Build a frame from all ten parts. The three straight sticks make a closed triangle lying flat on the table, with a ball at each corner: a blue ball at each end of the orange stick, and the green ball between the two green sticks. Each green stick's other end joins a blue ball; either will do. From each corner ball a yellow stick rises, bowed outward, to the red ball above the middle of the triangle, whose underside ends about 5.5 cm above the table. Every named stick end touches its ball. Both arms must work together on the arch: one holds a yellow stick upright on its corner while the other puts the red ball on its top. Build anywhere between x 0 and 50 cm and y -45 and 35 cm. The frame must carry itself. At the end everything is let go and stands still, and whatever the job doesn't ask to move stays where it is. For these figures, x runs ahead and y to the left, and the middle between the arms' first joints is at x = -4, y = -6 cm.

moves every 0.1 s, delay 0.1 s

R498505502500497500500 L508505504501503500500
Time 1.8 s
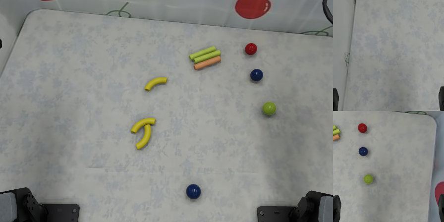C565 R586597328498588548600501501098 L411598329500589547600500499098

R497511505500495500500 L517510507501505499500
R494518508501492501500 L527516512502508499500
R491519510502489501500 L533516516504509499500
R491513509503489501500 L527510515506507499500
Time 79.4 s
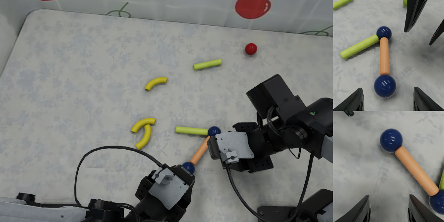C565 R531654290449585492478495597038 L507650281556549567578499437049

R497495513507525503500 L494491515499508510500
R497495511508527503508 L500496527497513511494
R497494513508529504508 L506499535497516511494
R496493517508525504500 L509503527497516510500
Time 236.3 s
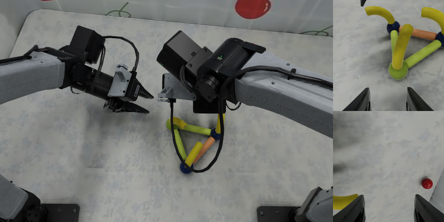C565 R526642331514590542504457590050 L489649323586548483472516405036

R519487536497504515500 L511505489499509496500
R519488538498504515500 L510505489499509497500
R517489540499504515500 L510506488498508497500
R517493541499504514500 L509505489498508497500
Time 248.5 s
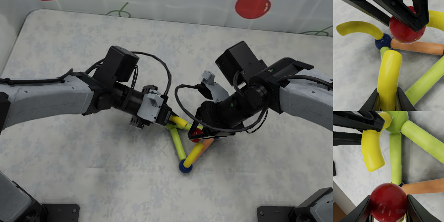C565 R514650303442579480576562520034 L504656316584551484466527410016

R500501507
R499498506
R499496506
R499496505
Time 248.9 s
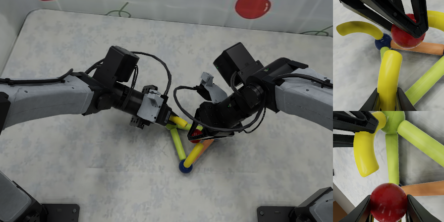C565 R514652303442579479576561520034 L504656316584551483466527410016

R499496505
R499496505
R499496505
R499496505
R500496504
R500498502
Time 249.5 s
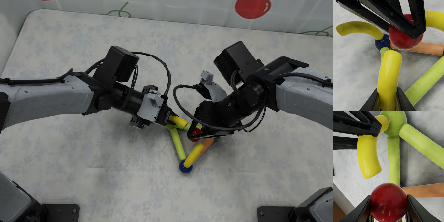C565 R514651304442579480576562521034 L504656316584551483466527410016

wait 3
R499499501
R498499503
R498499504
R498501502
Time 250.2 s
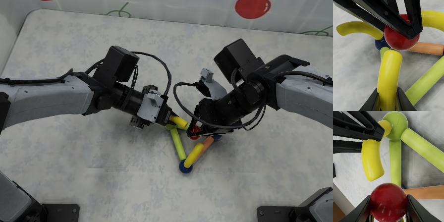C565 R513650306441579481576562521034 L504656316584551483466527410016

hold
hold
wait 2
R498500502
R497500503
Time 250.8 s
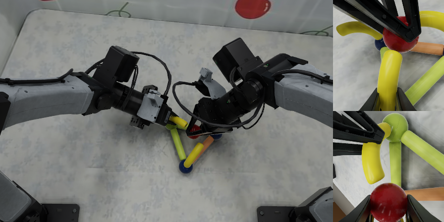C565 R513651306442579480576562521034 L504656316584551483466527410016

R496500504
R495500505
R495499505
R496499505
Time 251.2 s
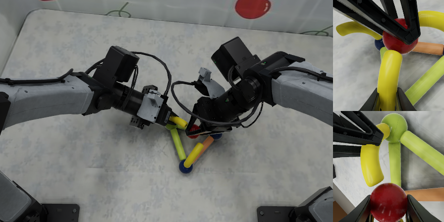C565 R513651306442579479576561520034 L504656316584551483466527410016

R496499505
R496499505
R496498505
R497498505
R497498505
R497498505
R497499505
R497499505
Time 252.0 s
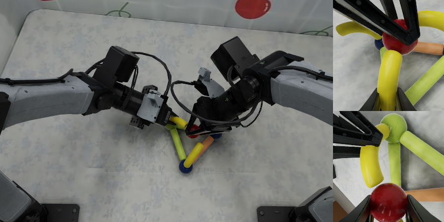C565 R513651306442579479577561519034 L504656316584551483466527410016

R497499504
R498499503
hold
hold
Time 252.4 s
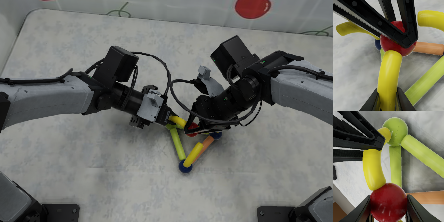C565 R512651307442579480576562520034 L504656316584551484466527410016

L500499500500500500521
L500500500500500500521
L500500500500500500516
R504502494498500498490
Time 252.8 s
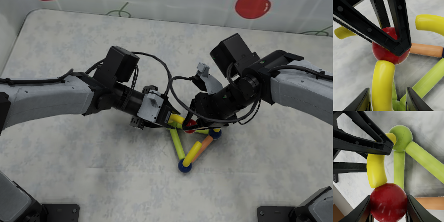C565 R511650309440578483575563522034 L504655315584551483466527410036

R506503492496500497490
R506504491496500497490
R506503492496500497490
R505503492497500497490
